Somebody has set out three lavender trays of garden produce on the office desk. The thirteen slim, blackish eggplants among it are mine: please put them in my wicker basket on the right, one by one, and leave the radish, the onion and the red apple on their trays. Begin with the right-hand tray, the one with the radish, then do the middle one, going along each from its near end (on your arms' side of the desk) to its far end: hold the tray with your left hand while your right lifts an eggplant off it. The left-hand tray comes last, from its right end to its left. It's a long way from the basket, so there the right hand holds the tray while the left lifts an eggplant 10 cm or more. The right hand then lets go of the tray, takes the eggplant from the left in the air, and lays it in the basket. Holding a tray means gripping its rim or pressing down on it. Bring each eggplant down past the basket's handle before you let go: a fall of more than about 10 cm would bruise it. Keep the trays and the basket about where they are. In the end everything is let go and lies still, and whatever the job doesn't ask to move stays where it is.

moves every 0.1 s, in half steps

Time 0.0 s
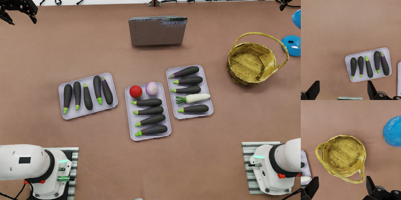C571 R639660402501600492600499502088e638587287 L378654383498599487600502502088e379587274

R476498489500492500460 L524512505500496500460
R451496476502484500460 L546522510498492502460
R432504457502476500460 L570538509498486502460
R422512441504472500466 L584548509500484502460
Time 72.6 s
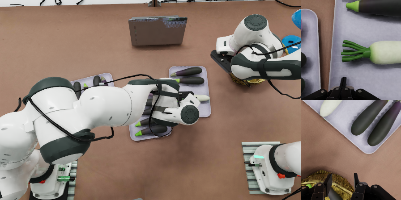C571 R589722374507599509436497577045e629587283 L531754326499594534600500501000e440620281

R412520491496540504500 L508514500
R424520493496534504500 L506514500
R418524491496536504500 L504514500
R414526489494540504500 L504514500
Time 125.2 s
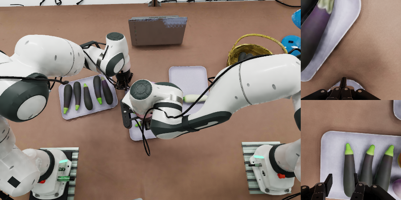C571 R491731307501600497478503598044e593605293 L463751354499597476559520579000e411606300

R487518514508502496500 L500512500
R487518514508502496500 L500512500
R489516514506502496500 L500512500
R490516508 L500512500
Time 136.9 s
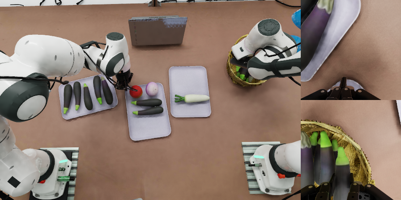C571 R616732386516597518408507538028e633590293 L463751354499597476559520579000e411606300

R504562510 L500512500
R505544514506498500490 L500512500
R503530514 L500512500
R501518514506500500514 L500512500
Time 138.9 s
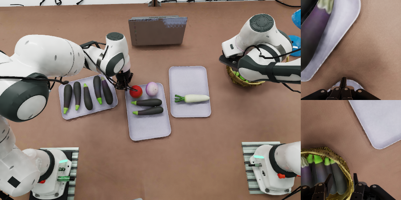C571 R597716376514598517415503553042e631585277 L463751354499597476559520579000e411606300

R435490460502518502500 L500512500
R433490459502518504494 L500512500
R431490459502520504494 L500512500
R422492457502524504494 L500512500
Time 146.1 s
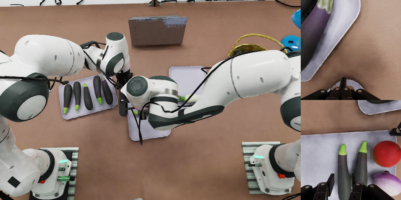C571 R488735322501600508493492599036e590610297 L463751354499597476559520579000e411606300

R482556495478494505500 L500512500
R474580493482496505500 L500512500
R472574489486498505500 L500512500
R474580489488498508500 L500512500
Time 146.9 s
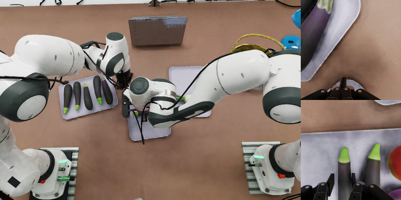C571 R488751321501600500492500600036e586618303 L463751354499597476559520579000e411606300

R484534503498496504500 L500512500
R484522503500496504463 L500512500
R482514505500496504463 L500512500
R482512505500496504463 L500512500
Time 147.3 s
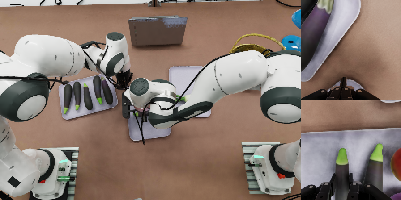C571 R488752321501600500492501600026e585619304 L463751354499597476559520579000e411606300

R484512505500496504473 L500512500
R486512505500496504474 L500512500
R486512505500496504474 L500512500
R486512505500498504474 L500512500
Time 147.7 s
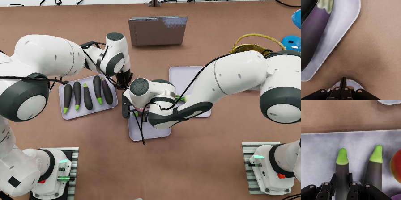C571 R488753321500600500491500600026e585620304 L463751354499597476559520579000e411606300

R490510504 L500512500
R494490504 L500512500
R496472504 L500512500
R506436508 L500512500
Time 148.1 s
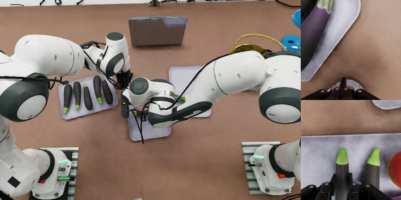C571 R486752322499600500490499599026e585619304 L463751354499597476559520579000e411606300

R518402511 L500512500
R545378516 L500512500
R573362519 L500512500
R603366516494502496490 L500512500
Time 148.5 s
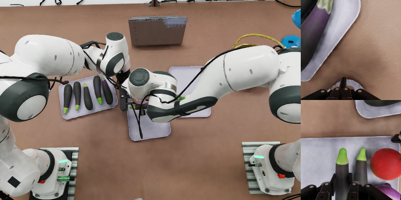C571 R486739328497600502489498599026e590614303 L463751354499597476559520579000e411606300

R628378509494502496490 L500512500
R612414492494502494490 L500512500
R589446479496502494490 L500512500
R563472470496502494490 L500512500
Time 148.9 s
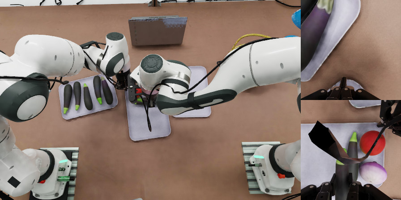C571 R496727332497600502489497599026e599604300 L463751354499597476559520579000e411606300

R543486466494502494490 L500512500
R535488469492504496490 L500512500
R531486475494504496490 L500512500
R529482483 L500512500
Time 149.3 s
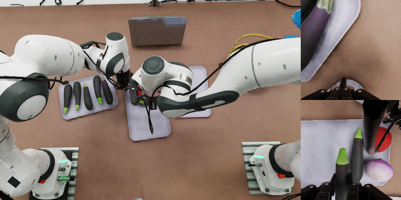C571 R498728329498600500490500599026e600603299 L463751354499597476559520579000e411606300

R524482491 L500512500
R516486495 L500512500
R508494498 L500512500
L500512500
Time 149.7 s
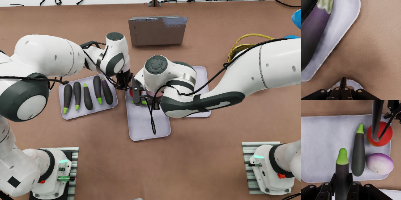C571 R502725328499600500490500600026e602601297 L463751354499597476559520579000e411606300

R496504500 L500512500
R494506502 L500512500
R494504502 L500512500
R494504502 L500512500
R494504502 L500512500
R494504502 L500512500
R494504502 L500512500
R494504502 L500512500
R492504502 L500512500
R519498517500496500490 L500512500
R545494532500492498490 L500512500
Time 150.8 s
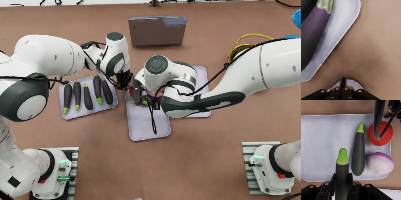C571 R503725329500600500489500599026e603601297 L463751354499597476559520579000e411606300

R549492534500494498490 L500512500
R571490533502492496490 L500512498
R585486527504490494490 L500512500
R599482524506488492490 L500512500
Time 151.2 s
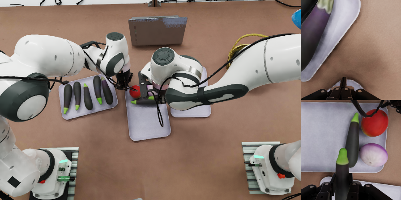C571 R510727335501600499484502599026e606600298 L463751354499597476559520579000e411606300

R584478513506492494490 L500512500
R587478515506492494490 L500512498
R591478517506490494490 L500512498
R601480522506490494490 L500512498
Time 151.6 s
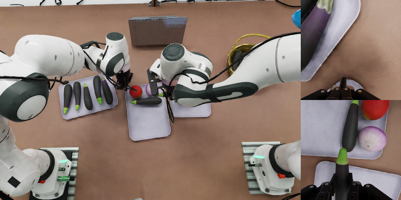C571 R521726339505600499479502598026e610596296 L463751354499597476559520579000e411606300

R583482517506492494490 L500512500
R585482519508492494490 L500512498
R587482519508490494490 L500512498
R597482526508490494490 L500512500
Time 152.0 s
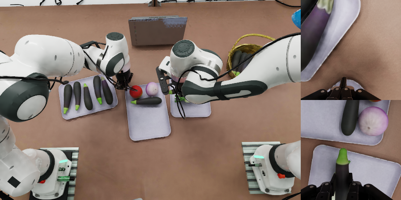C571 R532725343508600500475502597026e614594293 L463751354499597476559520579000e411606300

R581482521508492496490 L500512498
R585482525508492496490 L500512498
R587482525508490496490 L500512500
R597482530508490496490 L500512498
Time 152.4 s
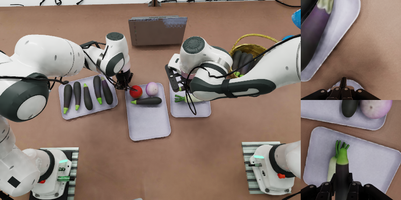C571 R543725347511599501470502595026e618591290 L463751354499597476559520579000e411606300

R579484523508492498490 L500512498
R581482523508492498490 L500512500
R585482523508490496490 L500512500
R595482528510490496490 L500512498
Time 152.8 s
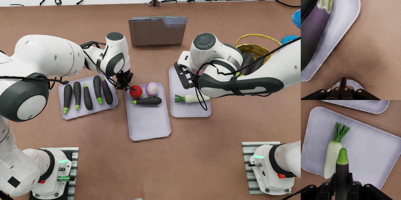C571 R554724352513599502465502594026e620590287 L463751354499597476559520579000e411606300

R577482523510492496490 L500512498
R581482525510492496490 L500512498
R585480527510490494490 L500512498
R597480534510488494490 L500512498
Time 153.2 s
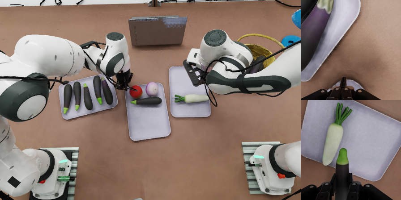C571 R565724355515599503461503592026e623588285 L463751354499597476559520579000e411606300

R581482527510490496490 L500512498
R585482529512488494490 L500512498
R589482529512488492490 L500512498
R599482534512486492490 L500512498
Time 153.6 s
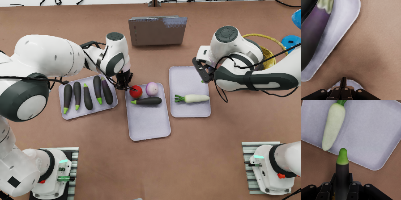C571 R576724360516599504457503590026e625587283 L463751354499597476559520579000e411606300

R581482529512488492490 L500512498
R585482531512486492490 L500512498
R587480531512486492490 L500512498
R599480536512484490490 L500512498
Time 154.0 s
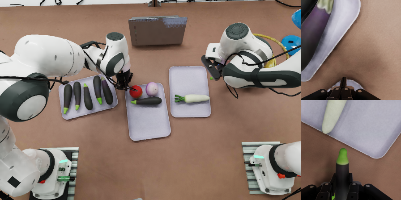C571 R586723364518598506453503588026e627587281 L463751354499597476559520579000e411606300

R581482527512486492490 L500512498
R581482529512482492490 L500512498
R583484533510478492490 L500512498
R595482540510474492490 L500512498
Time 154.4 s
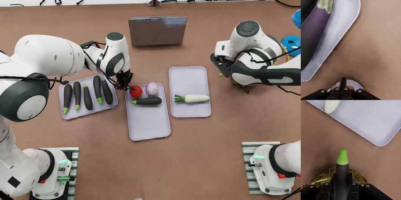C571 R597723369520598509446503584026e629586281 L463751354499597476559520579000e411606300

R577484531510480494490 L500512498
R575486533506470494490 L500512498
R575488535504460494490 L500512498
R567492537502450496490 L500512498
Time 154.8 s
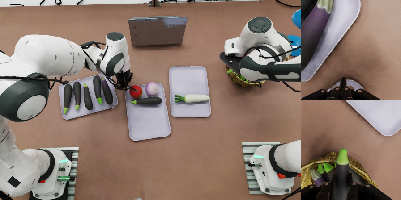C571 R607723375519598511434504575026e631586281 L463751354499597476559520579000e411606300

R561496538500448496490 L500512498
R545500536498446498490 L500512498
R533502535496446498490 L500512498
R520516541496448500490 L500512498
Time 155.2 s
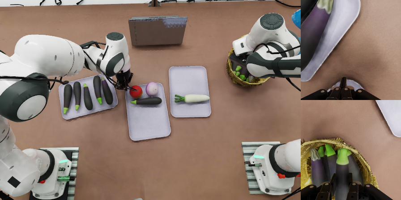C571 R615722380517598513416507553026e633586283 L463751354499597476559520579000e411606300

R514526549494452502490 L500512498
R506554548496466502490 L500512498
R502576546500478502490 L500512498
R499568536502488502490 L500512498
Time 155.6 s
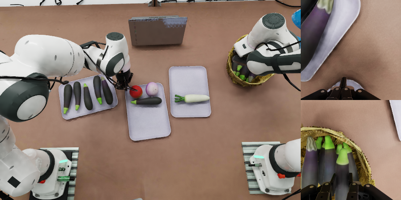C571 R616729384513598513408507538026e633588290 L463751354499597476559520579000e411606300

R503566524502492500490 L500512498
R507558518504496498490 L500512498
R509538514506496498490 L500512498
R510524512506500498490 L500512498
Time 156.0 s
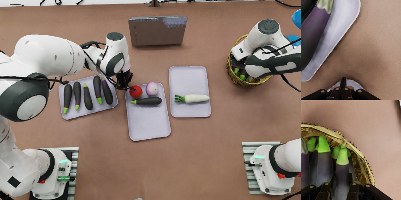C571 R617738385512599512407507536026e634592297 L463751354499597476559520579000e411606300

R508508510506500498514 L500512498
R506498510506500498511 L500512498
R506492508506500498511 L500512498
R508490506506500498508 L500512498
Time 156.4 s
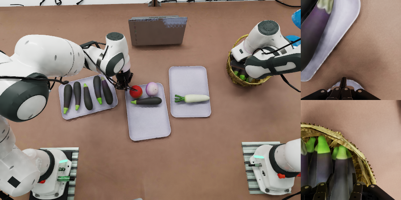C571 R617739385512599512407507536037e634592298 L463751354499597476559520579000e411606300

R510464498506500498500 L500512498
R510440490 L500512498
R489410484504504498500 L500512498
R469388473502508498500 L500512498
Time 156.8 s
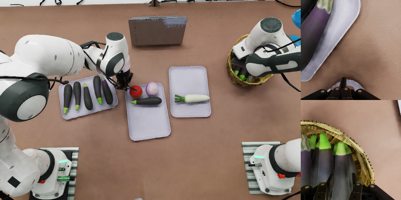C571 R617735386511599513407506537037e634591296 L463751354499597476559520579000e411606300

R441404460504512498500 L500512498
R426426455506516500500 L500512498
R416454451506522502500 L500512498
R440476458504518502500 L500512498
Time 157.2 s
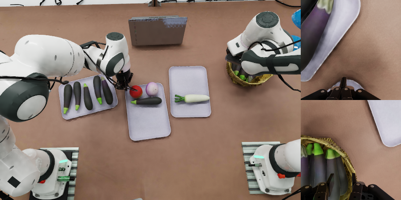C571 R605724382511598514410504543037e632587286 L463751354499597476559520579000e411606300

R440486456504520502500 L500512498
R438486456504522502500 L500512498
R426486451506526502500 L500512498
R444484458504520502500 L500512498
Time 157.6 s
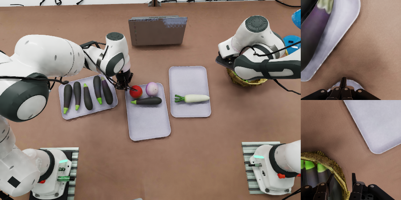C571 R594724377510599514414502551037e630587285 L463751354499597476559520579000e411606300

R442484458506520502516 L500512498
R440486458506522502516 L500512498
R428486453506526502516 L500512498
R445486460506520500500 L500512498
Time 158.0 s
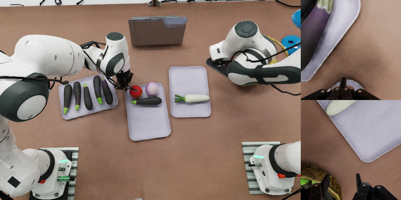C571 R584724372509599514419499559053e628587284 L463751354499597476559520579000e411606300

R441490460506520500500 L500512498
R439492462506522500500 L500512498
R429496459508524502500 L500512498
R445496470506518500500 L500512498
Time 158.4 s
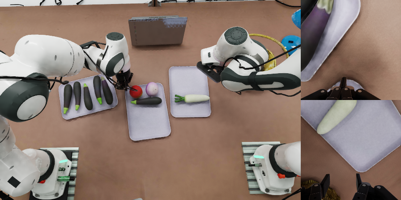C571 R574724366508599514426496567053e626587283 L463751354499597476559520579000e411606300

R441498472508518500500 L500512498
R437502472508520500500 L500512498
R423506469508522500500 L500512498
R439506478506516498500 L500512498
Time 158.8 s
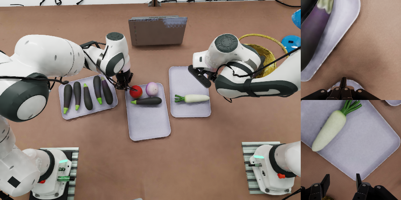C571 R564724360507599515432493573053e624588283 L463751354499597476559520579000e411606300

R435510480506518498500 L500512498
R433510479506520500500 L500512498
R421512475508522500500 L500512498
R437510482506516498500 L500512498
